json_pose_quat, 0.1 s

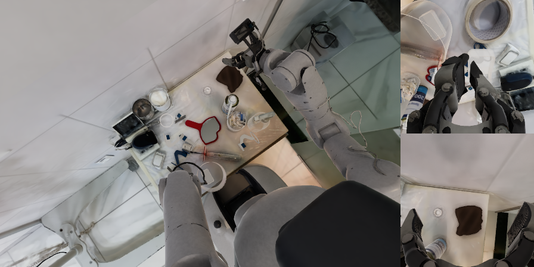R 559 -243 253, 79 12 -60, 15 -99 0, 121. L 278 164 158, 0 0 -100, 45 89 0, 1. Camera 313 74 995, 9 -6 -99, -57 -82 0
{"right": {"position": [0.559, -0.243, 0.253], "rotation": [0.035, -0.892, -0.069, -0.446], "gripper": 0.121}, "left": {"position": [0.278, 0.164, 0.158], "rotation": [0.001, 0.232, 0.973, -0.002], "gripper": 0.001}}

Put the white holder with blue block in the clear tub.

{"left": {"position": [0.264, 0.137, 0.159], "rotation": [0.002, 0.177, 0.984, -0.001], "gripper": 0.000}}
